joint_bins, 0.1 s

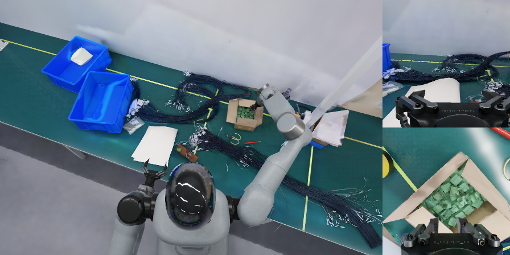R joints 41 59 -122 56 -84 32 30, 681 -379 143, 29 8 -95, -57 82 -11, 32. L joints 135 -78 -37 -135 -11 -7 3, 306 208 168, 95 -18 -24, -18 -98 1, 102. Camera -119 -12 1398, 46 2 -89, 3 -100 -1

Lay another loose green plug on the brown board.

122 130 128 124 126 122 127 79 128 128 128 128 128 128 128 255
